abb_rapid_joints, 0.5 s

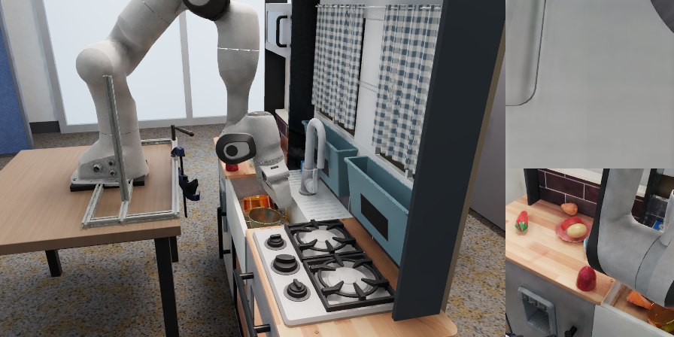R joints -13 46 -9 -138 -6 196 31, 439 -184 -59, 18 -15 -97, 0 -99 15, 44. Camera 166 -1171 494, 18 90 -39, 98 -20 -1
MoveAbsJ [-13.0,45.6,-8.6,-137.9,-5.6,196.2,31.1], vmax, fine, tool0;
g_MoveTo 43.9;

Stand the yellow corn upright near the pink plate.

MoveAbsJ [-13.7,48.2,-7.3,-135.5,-4.9,196.2,32.2], vmax, fine, tool0;
g_MoveTo 45.3;
